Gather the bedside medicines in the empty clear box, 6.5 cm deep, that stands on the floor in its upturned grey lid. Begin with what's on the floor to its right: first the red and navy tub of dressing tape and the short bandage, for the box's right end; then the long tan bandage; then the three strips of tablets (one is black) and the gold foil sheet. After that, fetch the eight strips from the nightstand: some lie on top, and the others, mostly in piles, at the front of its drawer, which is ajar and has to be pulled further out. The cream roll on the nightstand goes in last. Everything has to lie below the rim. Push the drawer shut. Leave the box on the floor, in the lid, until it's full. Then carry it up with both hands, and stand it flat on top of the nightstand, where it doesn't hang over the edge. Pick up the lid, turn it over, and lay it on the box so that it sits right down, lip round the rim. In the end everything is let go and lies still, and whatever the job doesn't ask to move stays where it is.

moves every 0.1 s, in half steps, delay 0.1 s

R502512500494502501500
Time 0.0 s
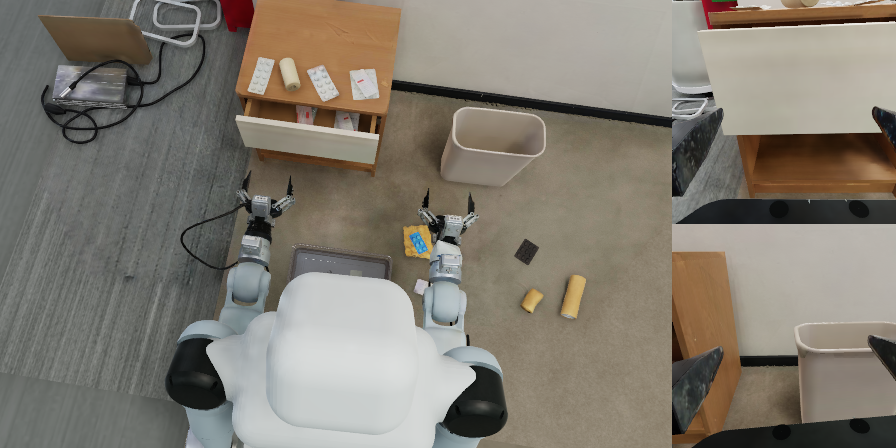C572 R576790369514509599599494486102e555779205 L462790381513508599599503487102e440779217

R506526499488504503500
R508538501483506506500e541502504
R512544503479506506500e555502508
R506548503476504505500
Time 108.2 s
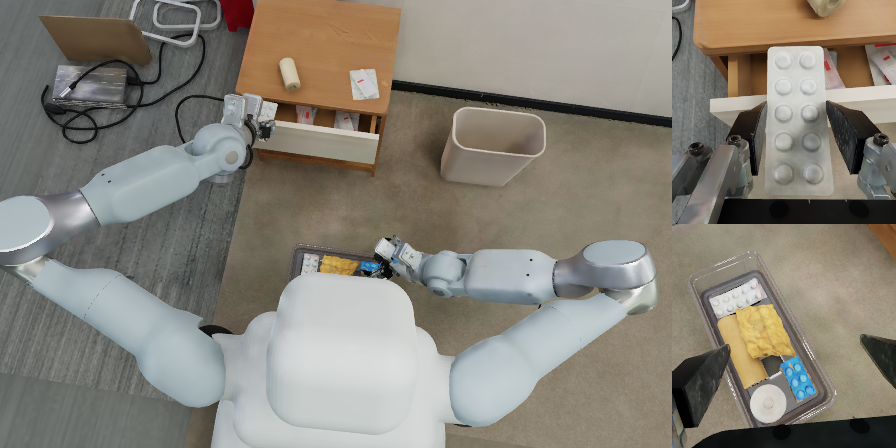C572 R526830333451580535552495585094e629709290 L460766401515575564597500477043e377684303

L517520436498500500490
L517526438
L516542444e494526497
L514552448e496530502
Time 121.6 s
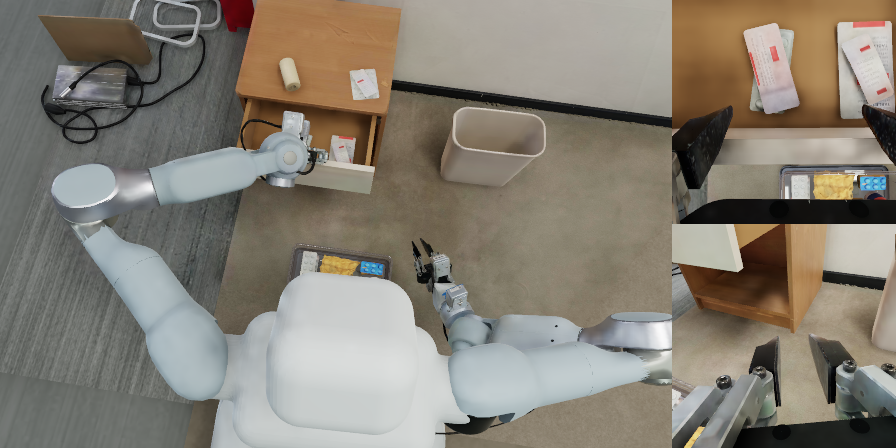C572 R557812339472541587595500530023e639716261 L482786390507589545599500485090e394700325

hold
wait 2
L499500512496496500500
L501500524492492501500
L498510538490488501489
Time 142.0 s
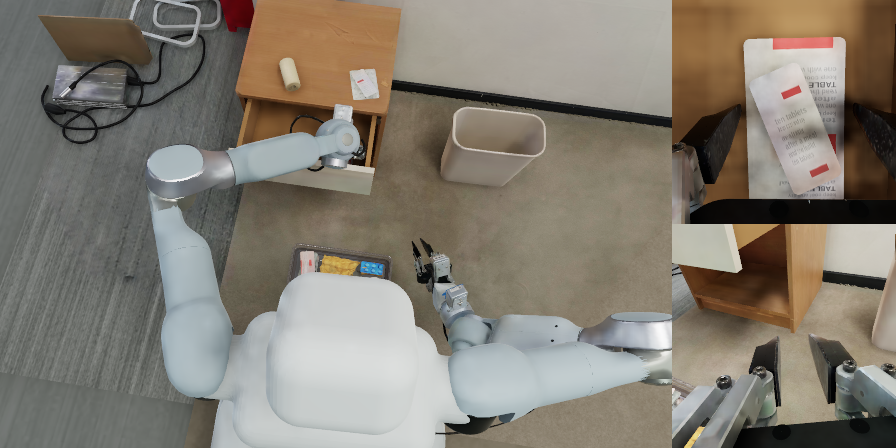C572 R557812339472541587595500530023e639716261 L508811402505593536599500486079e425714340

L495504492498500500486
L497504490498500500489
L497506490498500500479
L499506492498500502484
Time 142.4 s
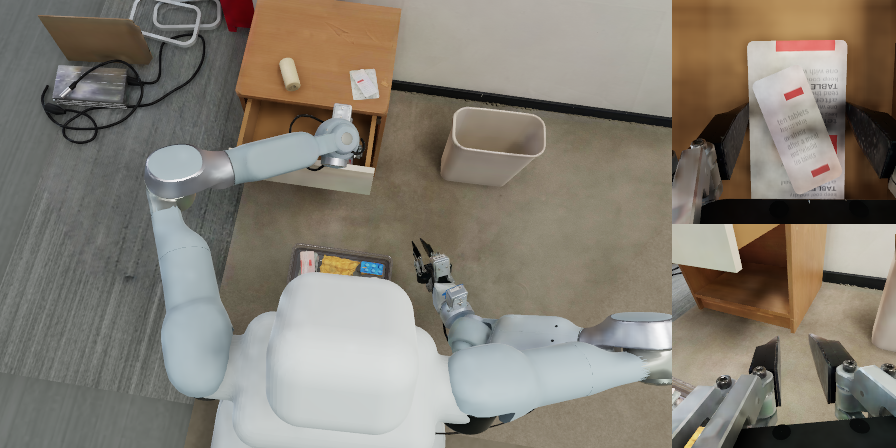C572 R557812339472541587595500530023e639716261 L508811402505593536599500486067e424714340

L499480494498500502485
L500454496498502500485
L503416506504502500485
L499396512508500499490
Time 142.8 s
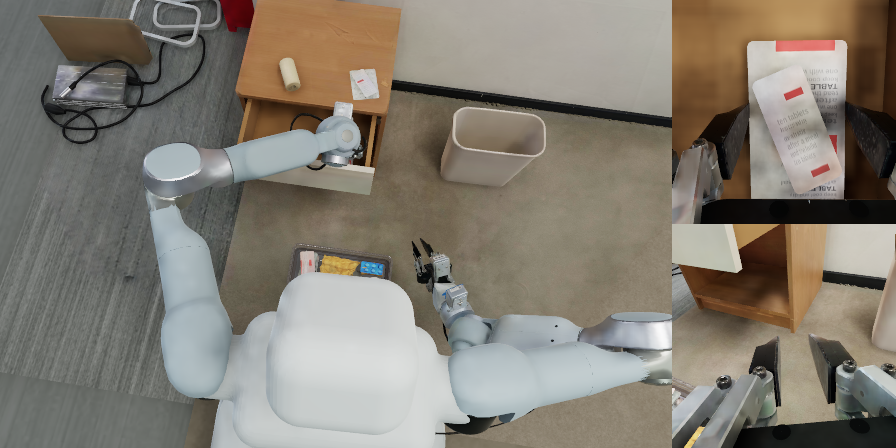C572 R557812339472541587595500530023e639716261 L507804401504594535599501486067e423710340

L505388508510500497490
L503386506512500497490
L503384508514502498490
L505384506514502498490e483462494
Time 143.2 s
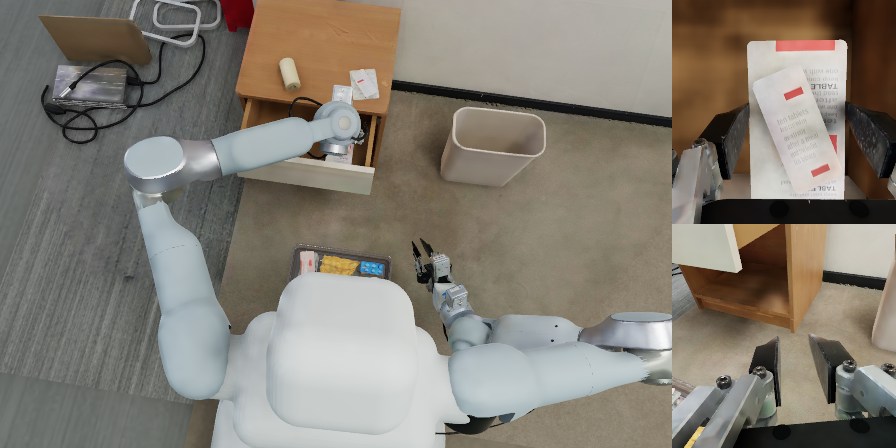C572 R557812339472541587595500530023e639716261 L507783402505591541599501486067e420702339

L504428504508500497490e489482495
L504474504
L498504502
L498506504
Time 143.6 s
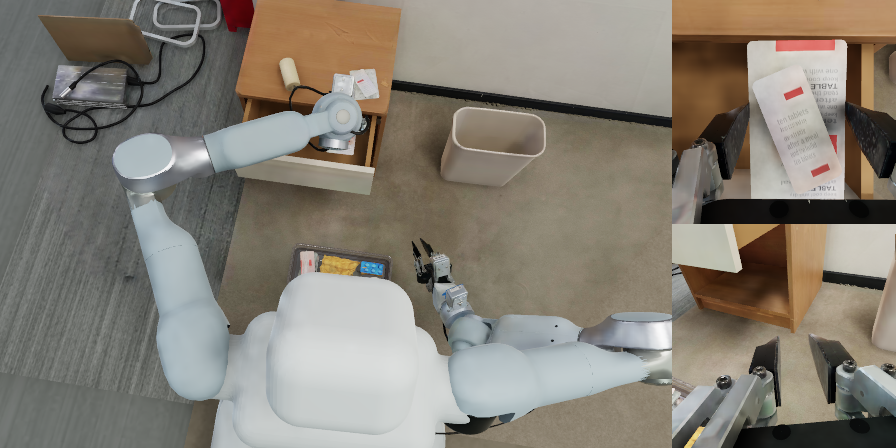C572 R557812339472541587595500530023e639716261 L508774403506589544599500486067e419699339

L500500500
L500500500
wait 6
L499500488500502500490
L499498476500504500490
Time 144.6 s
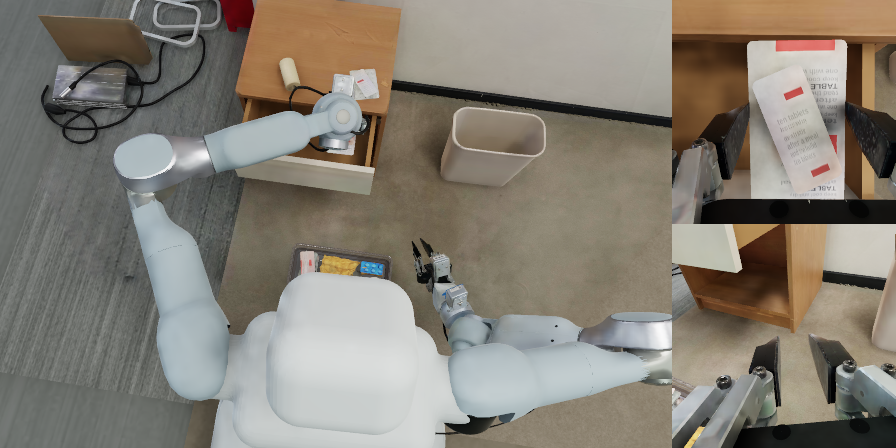C572 R557812339472541587595500530023e639716261 L508774403507590544599500486067e418699338

L497498458500508498490
L496498448500508498490
L498496444500510498490
L500496442498510500490
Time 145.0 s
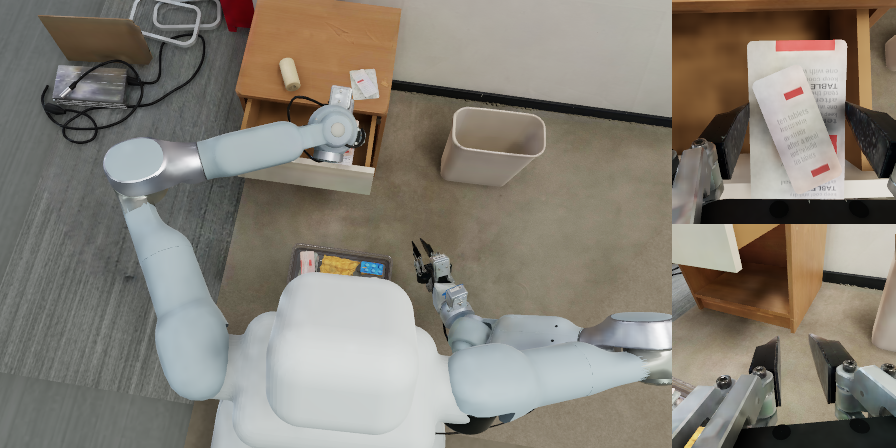C572 R557812339472541587595500530023e639716260 L508775393509590543598499480067e414699337

Re502502486 L498496442498510498490e474484487
Re502504486 L497494440500510498490e472482487
L493496440500510500490
L497498438500512500490
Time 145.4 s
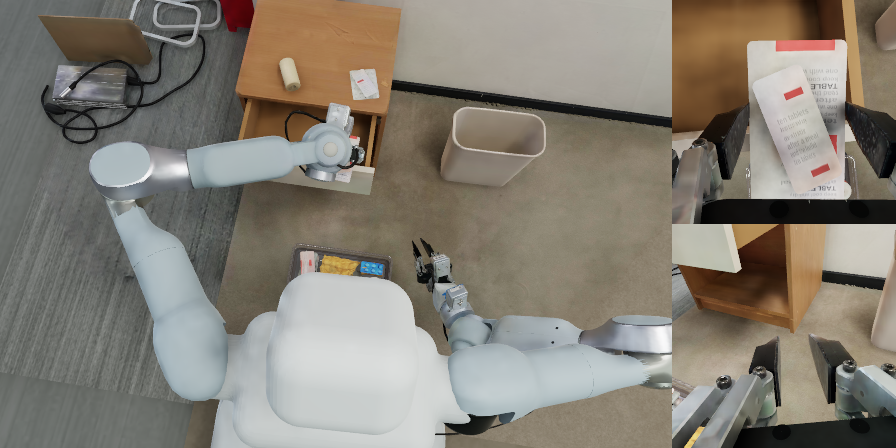C572 R557812339473541587595500530023e639717259 L507774382513590542597498474067e409697334

L497498440500510498490
L495498440500510498490
L498502442500510498490
L498508442500512500490
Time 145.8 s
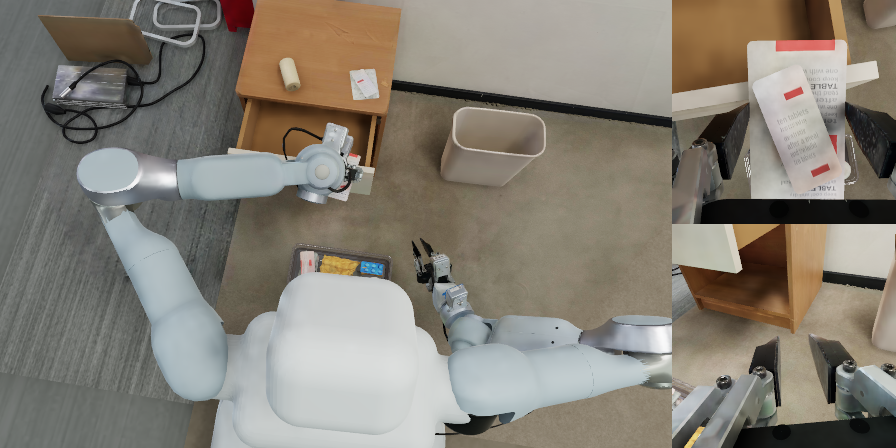C572 R557812339472541587595500530023e639717259 L507774371517590541595497468067e404698332

L498522444496518500490
L498534446494522499490
R496480515496500498500e504490479 L497546458494524501490
R491458529492502499500e507480475 L498552464494526501490e481510488
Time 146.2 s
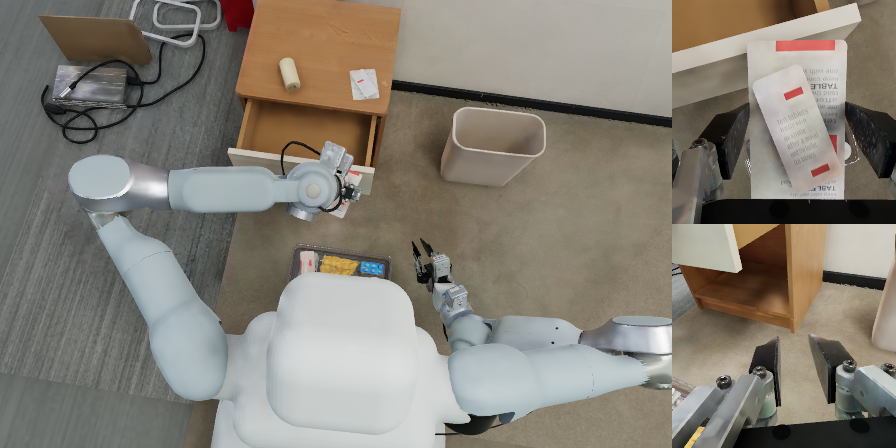C572 R557812340473543586595499531023e640716258 L508779362523590536589496454067e401699329

R487436544494506501510 L499548472496522500490e485506490
R483428548494504499510 L494542481496518500490
R483426548494504499507 L498540480496516500490
R488446534 L495528489496508500490
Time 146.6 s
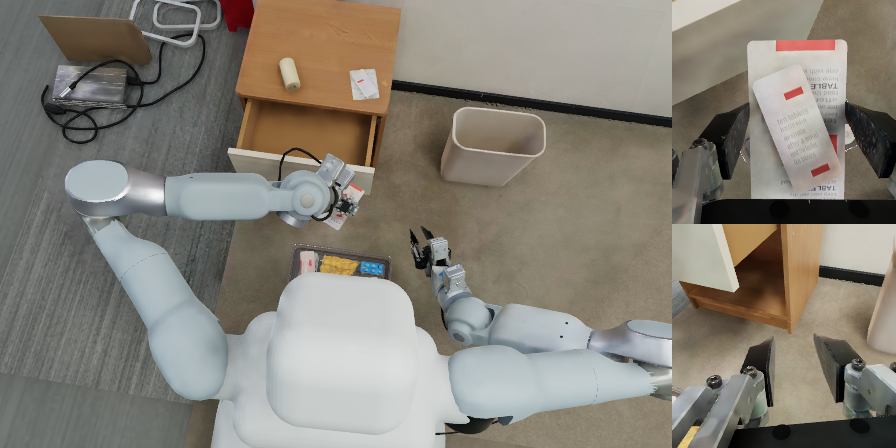C572 R555802346476549584596500527031e641712255 L508787358527591531582495442067e398701328

R487450532498502500508 L497526488496508500490e500488500
R492450535492504499508 L497528492498512500490e500484500
R485426550494504499506 L495534491498514502490
R488442538 L497524492498510502490
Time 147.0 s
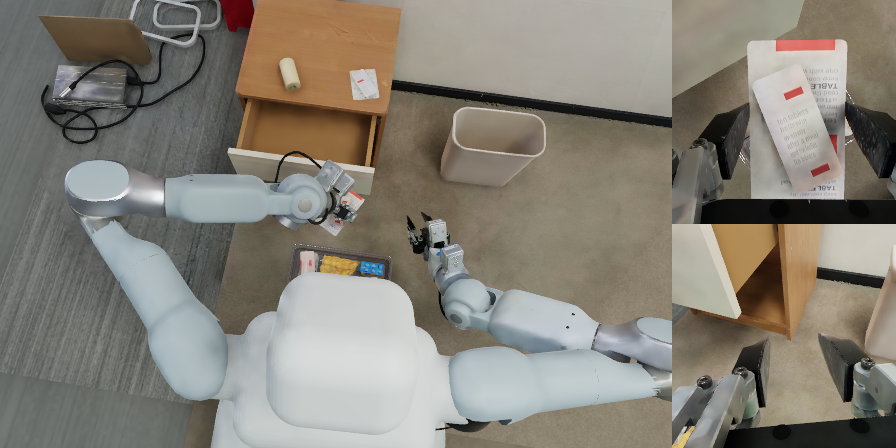C572 R553792354479555581597501525039e641709256 L508793355530591527576494435067e398700328

R486442538498502498508 L499526490496510500490
R490444537492506499508 L501530488496514500490e504482504
R483424550496504498506 L496538484496514500490e509476505
R486444538 L495524494498510502490
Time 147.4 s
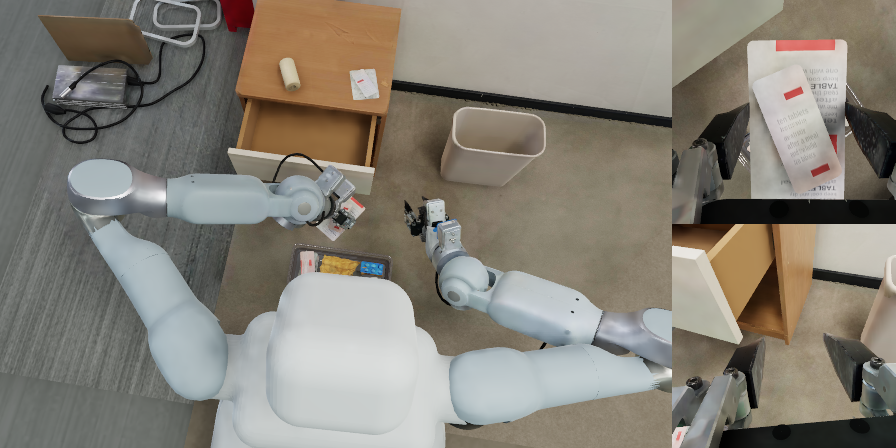C572 R551782360482559578598501522046e640707260 L509799352533592522569493428067e399700328

R486446540498502498500 L495528492498512502490
R488448542492504497500 L501534490498518500490
R487440548498504498500 L496538484496514500490e515478508
R489452547498504498510 L496544482494516501490e522470514
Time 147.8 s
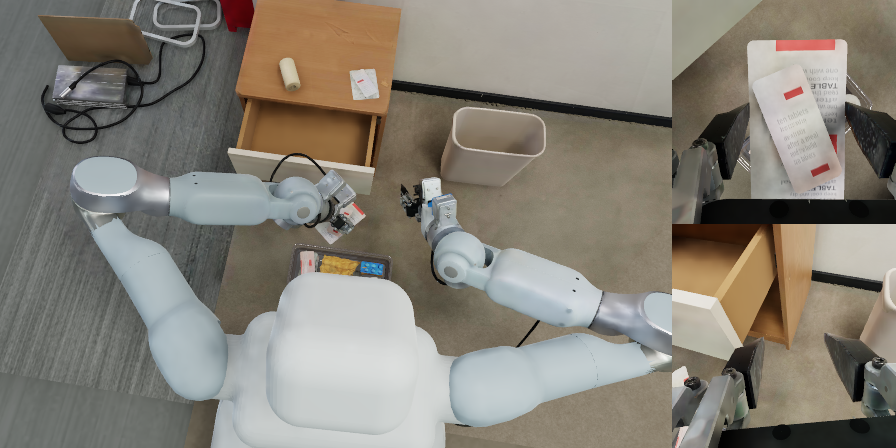C572 R548773367484563576598501520046e638705269 L509805350535592517562491422067e400699329

R487462548494504497510 L496546486498522502490
R486460556496504498507 L494556485496522502490
R484462558498504498500 L498558478494524501490e530494517
R484474558496504498509 L496560478494524501490e539486522
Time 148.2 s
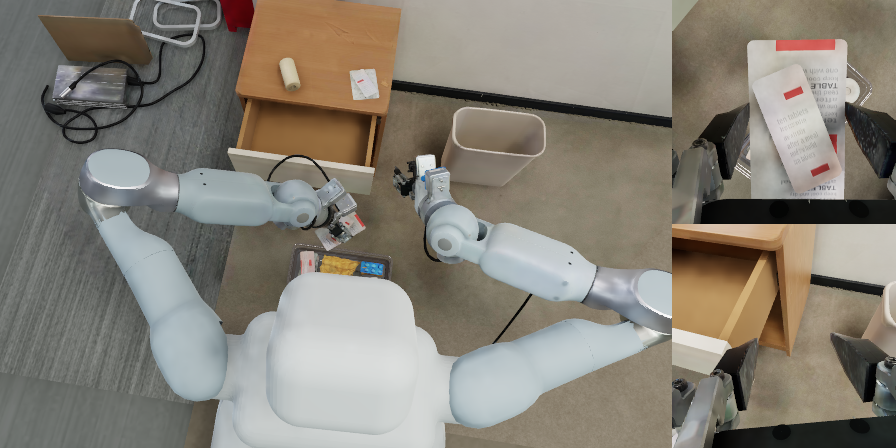C572 R545767376487567573598500517055e635703280 L510815346537592508547489413067e405697332

R480478559496504498509 L492556485496524502490
R483484560496504498506 L494556487496522502490
R481488561496504498500 L498556482496522500490
R481494561496504498508 L498558480496524500490e547504521
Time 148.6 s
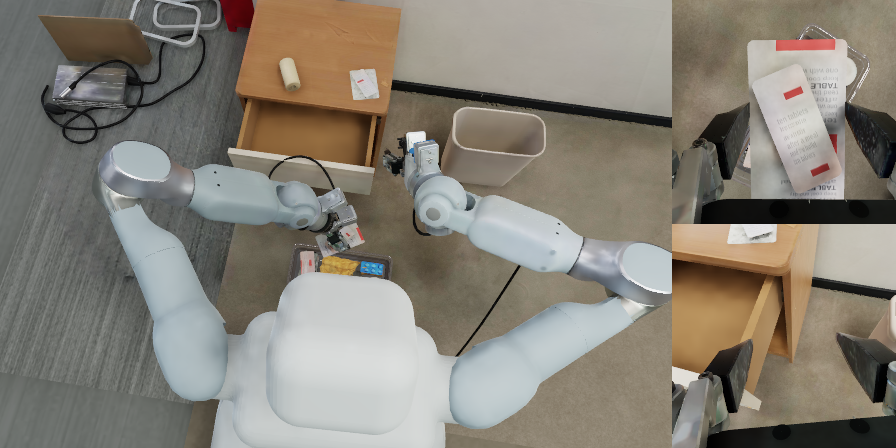C572 R540765387489570571599500516063e629701291 L510825342538593500531487406067e412697336

R478496559496504498508 L498558480494524501490e553502522
R480498559496504498506 L494556485496524502490
R480496559496504500500 L494556487496522502490
R480498559496504500507 L498558478496524502490
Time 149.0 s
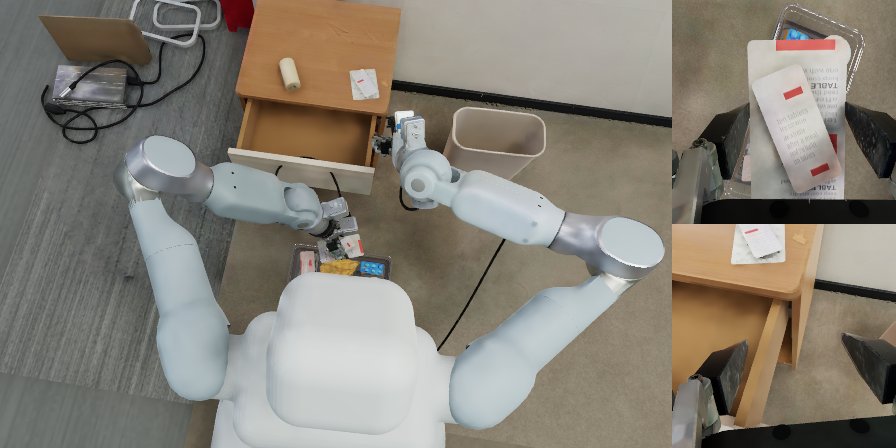C572 R535765397490572568599500514070e621700301 L510836338537593490513484402067e421700339

R480498559496504498507 L498558482496524500490
R478498559496504498505 L498558480496524500490
R480496559496504500500 L496558482496522502490
R480496559496504500508 L498558482494524501490
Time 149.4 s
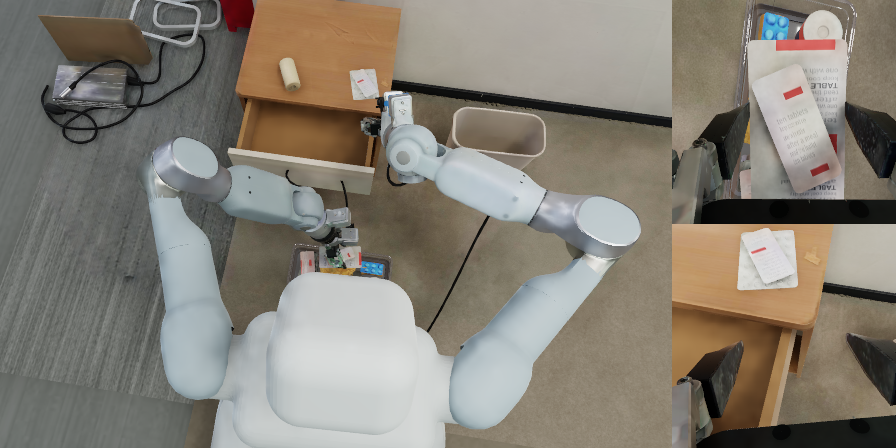C572 R530765408492575566599500513076e613699310 L511847333534592481496482402067e429706342

R480496559496504498508 L498558486496524500490
R478498559496504498514e448476540 L495560494498512502490e518556498
R478498559496504500510e446472538 L497560494e503562492
R485498560496506498506 L500560496
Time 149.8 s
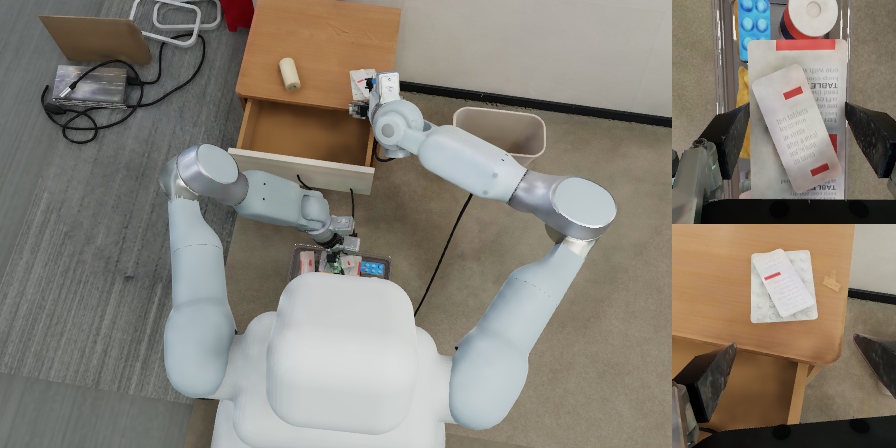C572 R525766419492577563599501511090e604697317 L510858331531592476485480403067e435715342

R486502558494506499500 L500558498
R489510549 L502558500
R495518543 L498560500e502560484
R500530532e472490515 L496548500e494552485
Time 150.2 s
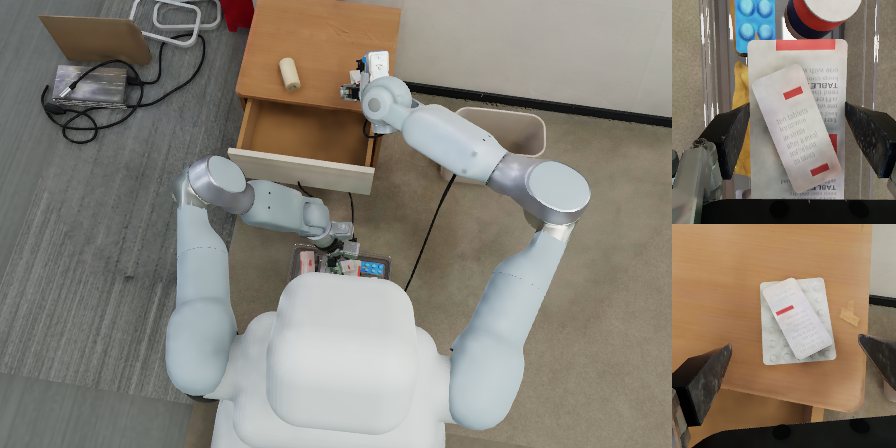C572 R522767428494579562600501509092e595696323 L511870331531592476484480403067e437724340

R501536526e473488513 L498534500
R508518517 L498516502500500500514
R507504509 L500508500500500500507
R502498504 L502502498500500500505
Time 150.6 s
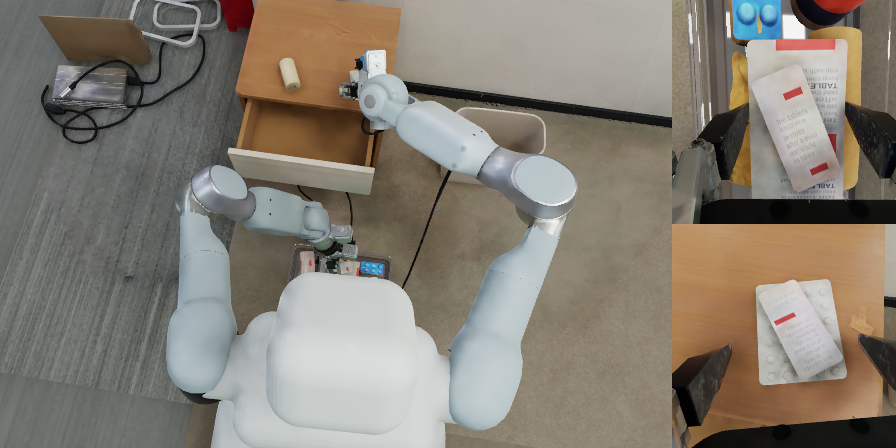C572 R522772431494579561600501509092e592695324 L510874331531592476485480403071e436730339

L500500498e485512494
Re492480501 L491472507e468490498
Re492476501 L483446510
R502496502 L486450518
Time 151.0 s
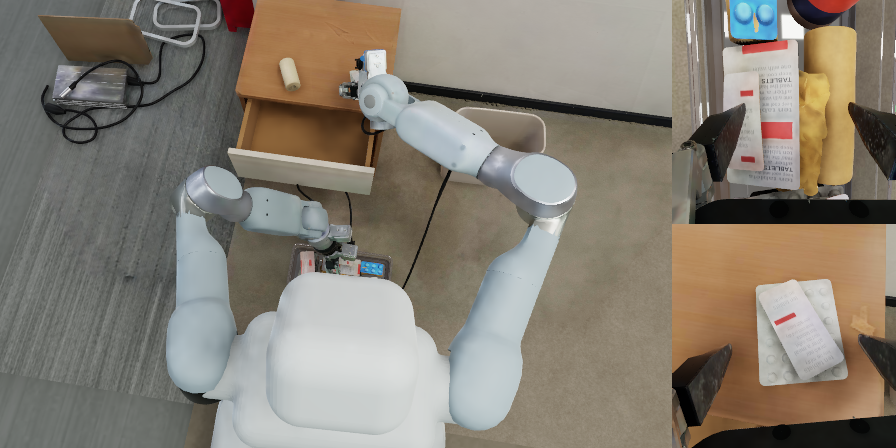C572 R522772431495579561600500509092e592694324 L508870332531592476486479403074e433728339

L497454510500500498512
L496458502500500500512
L497458506500500500509
L500472504
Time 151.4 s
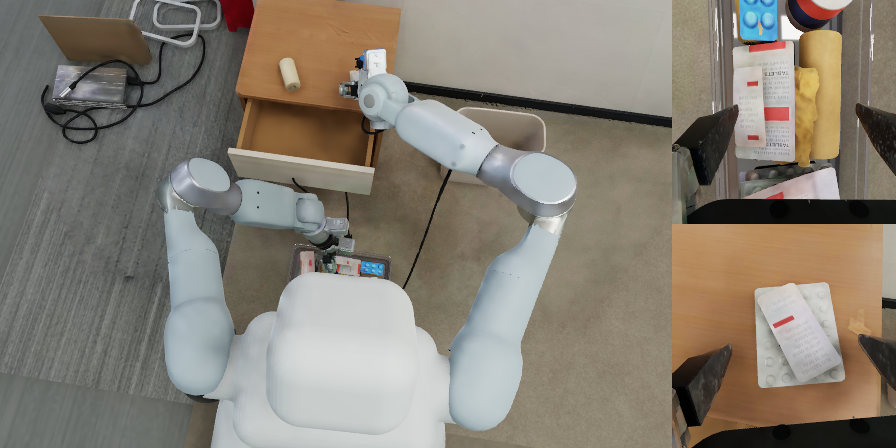C572 R522772431495579561600500508092e591692324 L508862333531592475485479403085e428722339

Re492480501 L500478502500502500516e484494498
Re492480501 L500480502500500500516e481494496
R502498502 L502478504502500500512
L500480502
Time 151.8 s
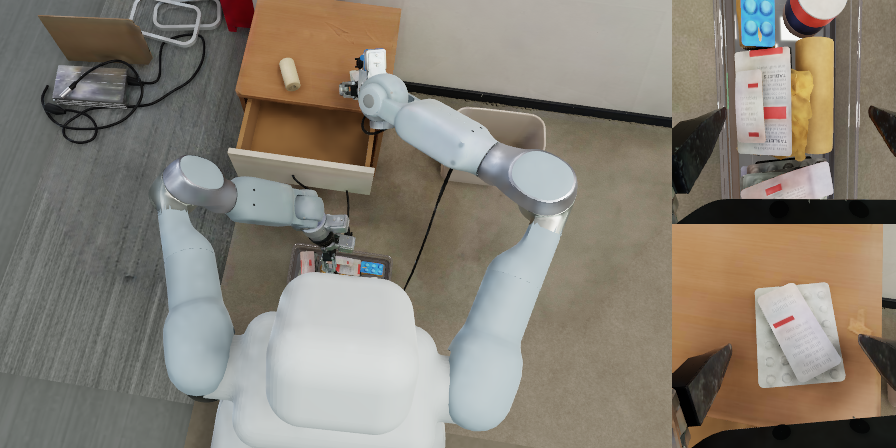C572 R522771432495579561600500508092e590690325 L508858333531592475485479403100e426720339

L500480504
L498482504
L498482504
L500488504
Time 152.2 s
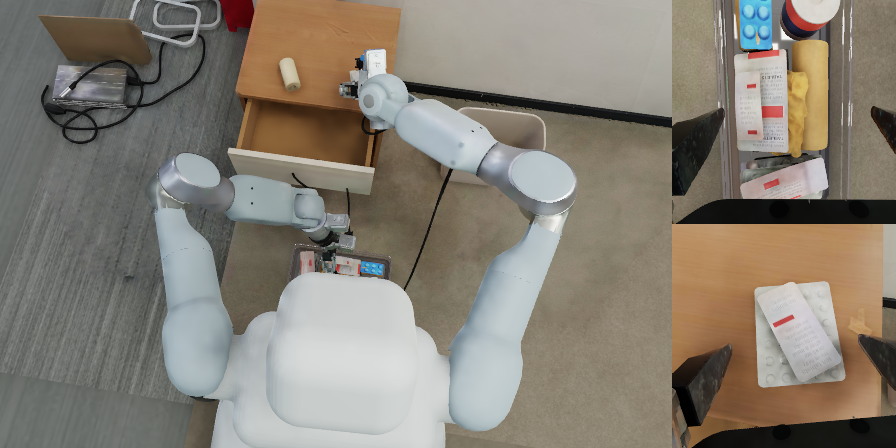C572 R522772431495579561600500508092e590690325 L507855333531592475485479403100e425718339

Re494486501 L501494506
Re494488501 L499496506
R502496502 L499498506
L498498504
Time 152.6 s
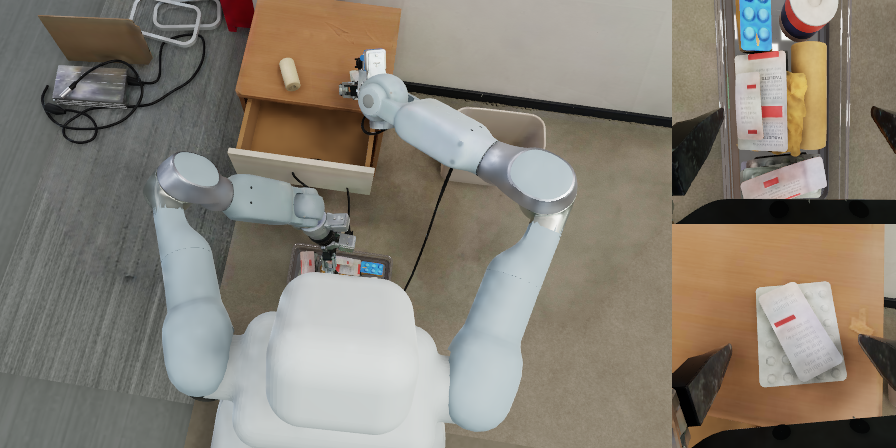C572 R522771432495579561600500508092e590689325 L508854333531592475485479403100e425717339

L498498504
hold
hold
hold
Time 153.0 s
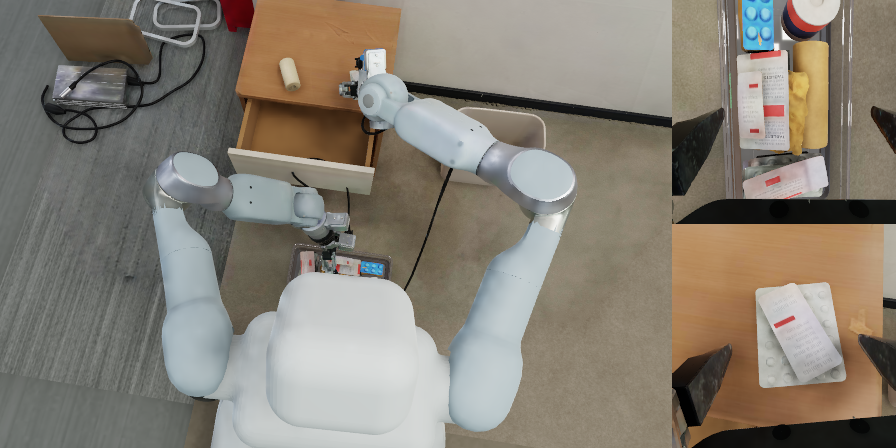C572 R522771432495579561600500508092e590689325 L507854333531592476485480403100e425717339

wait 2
R501514508500498500500
R504528520500496500500
R506530515
R505522508
R498510504
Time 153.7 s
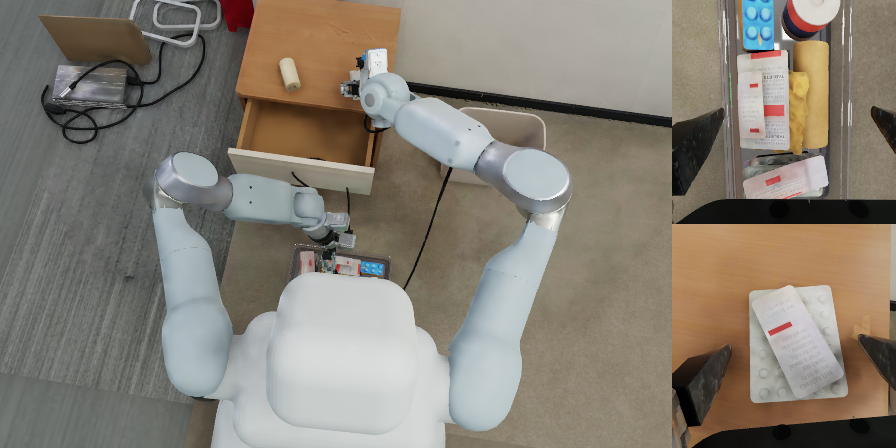C572 R522775435493579561600501510092e589690325 L507854333531592476485480403100e425717339

R498510504
R500512502
R500512502
R500512504
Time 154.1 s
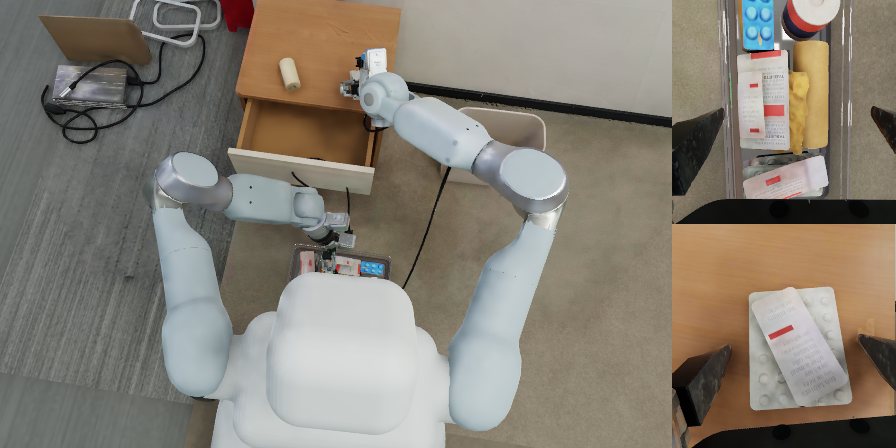C572 R522776435494579561600501510092e588691326 L507854333531592476485480403100e425717339

R498512504
R500510500500500498487
R500510498498500498487
R500512496498500500475
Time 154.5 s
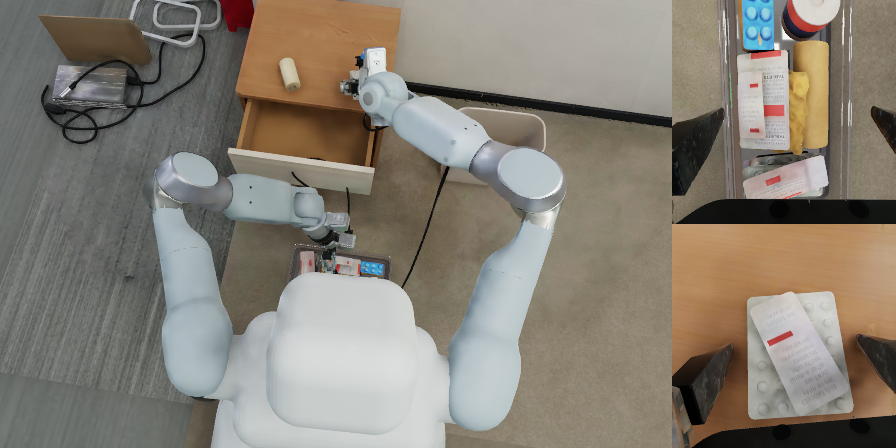C572 R523776437494578562600500509083e587691326 L507854333531592476485480403100e425717339

R497514492498498500482
R495514491496498500475
R492516487496498500483
R492492481496498500485
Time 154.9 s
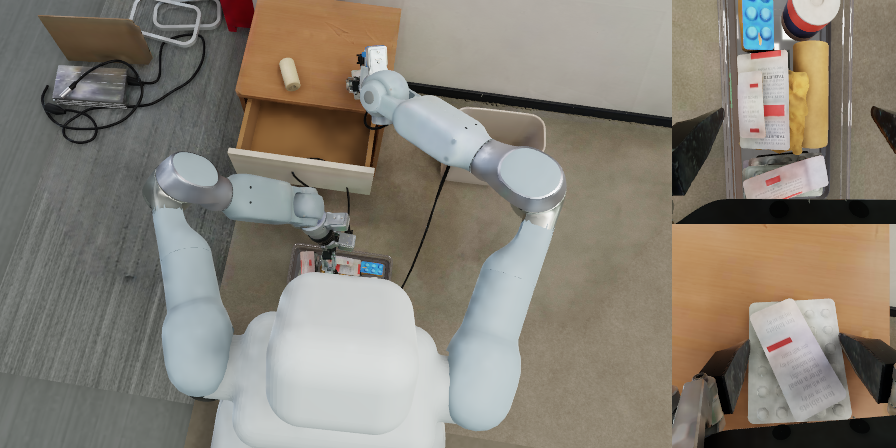C572 R523775438494578563600500509067e587690326 L507854333531592476485480403100e425717339

R491466475496498500485
R490442463498498500485e516452484
R489430457e522446479
R493458469
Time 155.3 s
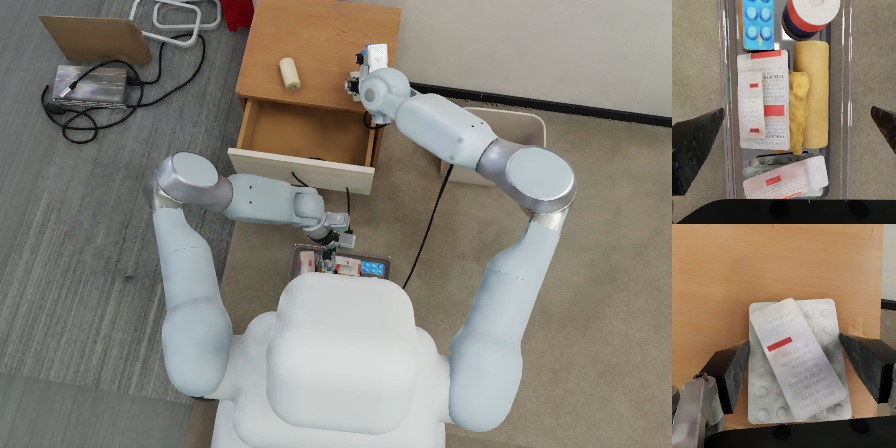C572 R522766431494579561600500510067e589686324 L507854333531592476485480403100e425717339

R495490489
R498506500
R498508504
R500500500
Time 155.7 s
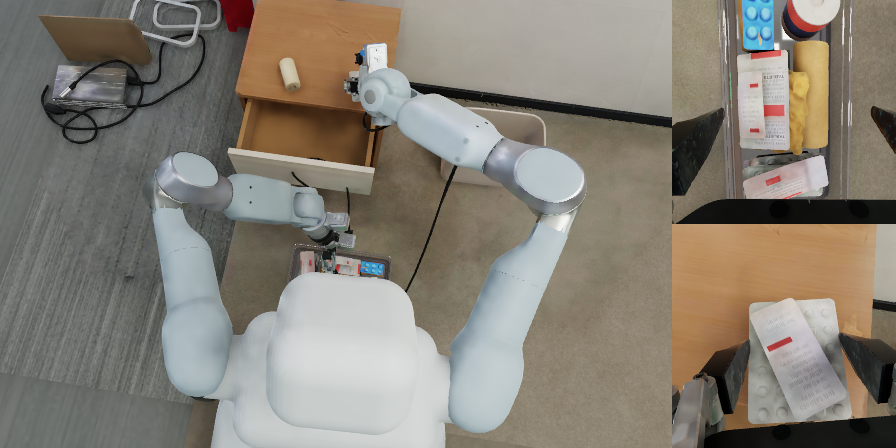C572 R521765430494579561599500510067e591683323 L507854333531592476485480403100e424717339

R500500500
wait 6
R502500486 L491478507500498498500
R505502469 L482454516502494496500
R504500459 L475438527503494494500
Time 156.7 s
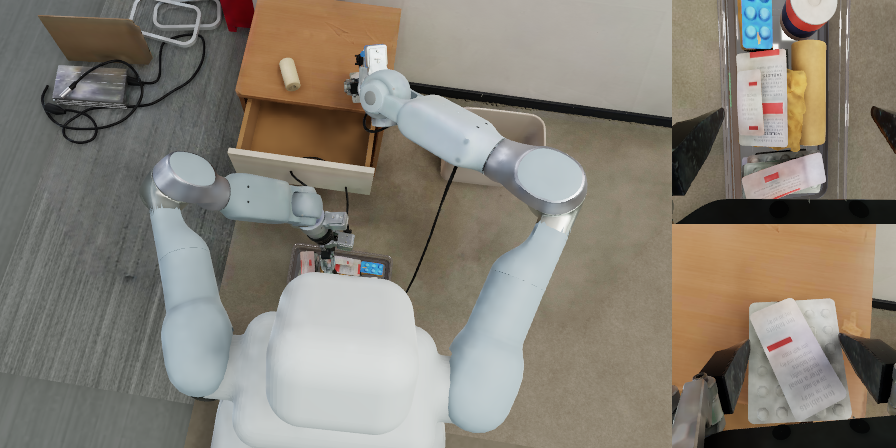C572 R522765427494579561600500510067e592683322 L505850335532592477486480403100e421714338

R503500455 L474434523503494494500
R503500453 L474434521503494494500
R505500453 L474436521502494496500
R505500453 L474436521502496496500
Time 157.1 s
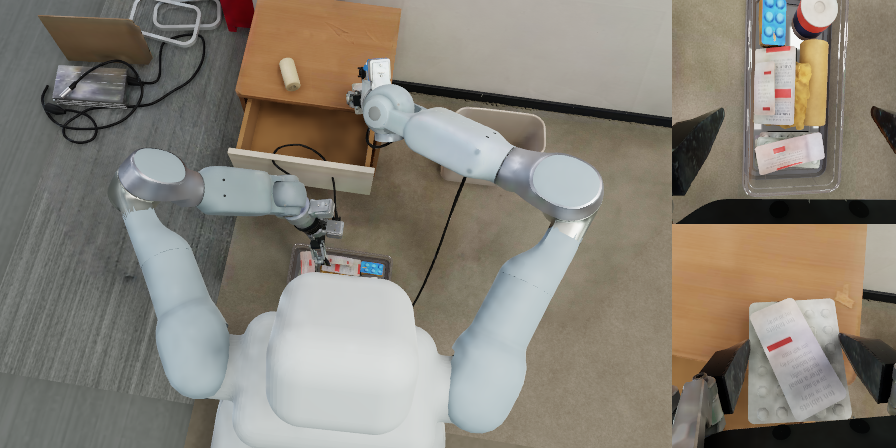C572 R523765419494579561599500510067e597682319 L500837340537591480490482402100e410705335

R507502453500502500490 L472434523504494496500
R502502468 L479456514e461478478
R502502468 L481458512502496496500e463482476
R506500463 L479446514501496494500
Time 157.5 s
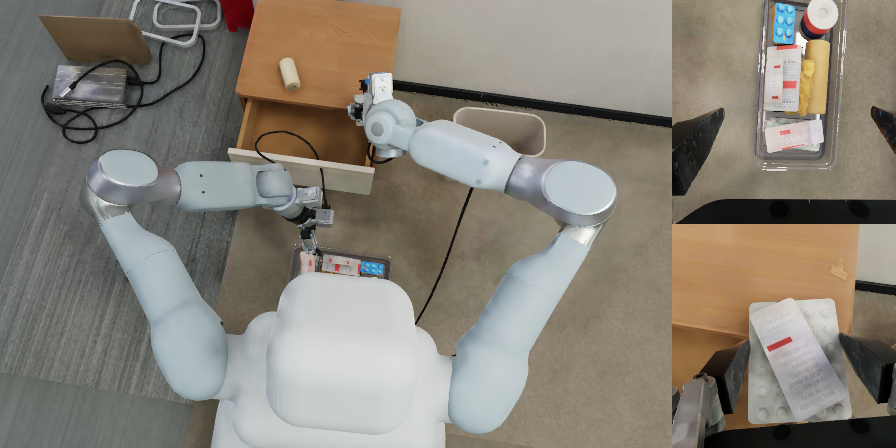C572 R524765412494579561600500509067e601681317 L495827343540590482493484402100e402699330

R507502455 L473434527503494494500
R502502468 L484456518
R504502467 L482458516502496498500
R508500461 L475446515502496496500
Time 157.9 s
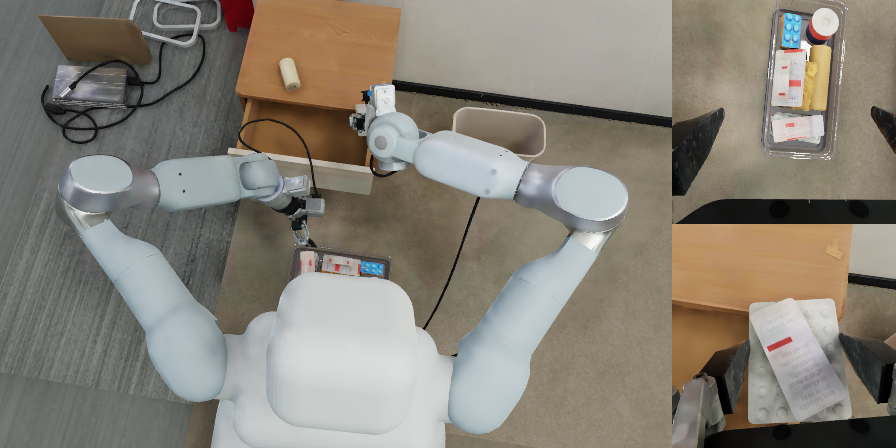C572 R525766405494579561600500509067e604680314 L491817347543589485495485401100e395693324

R507502453 L471434525504494496500
R502502468 L482458516504496496500
R504502467 L482458516504496496500
R508500461 L476448517502496496500
